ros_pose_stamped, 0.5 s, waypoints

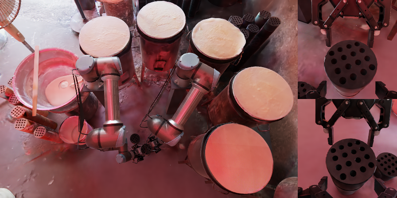R -406 -72 204, -22 52 -82, 92 40 1, 88. L -442 7 202, 22 -51 -83, -92 -40 0, 87. Camera -571 -51 1834, 37 -1 -93, -3 -100 0
right_pose: {position: {x: -0.4058, y: -0.0718, z: 0.2038}, orientation: {x: -0.521, y: -0.800, z: -0.167, w: 0.247}}
right_gripper: {position: 0.0876}
left_pose: {position: {x: -0.4416, y: 0.0074, z: 0.2018}, orientation: {x: 0.801, y: -0.523, z: 0.243, w: 0.159}}
left_gripper: {position: 0.0875}

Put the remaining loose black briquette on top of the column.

right_pose: {position: {x: -0.4003, y: -0.0849, z: 0.2514}, orientation: {x: -0.520, y: -0.801, z: -0.167, w: 0.246}}
left_pose: {position: {x: -0.4474, y: 0.0204, z: 0.2499}, orientation: {x: 0.801, y: -0.523, z: 0.243, w: 0.159}}
left_gripper: {position: 0.0876}
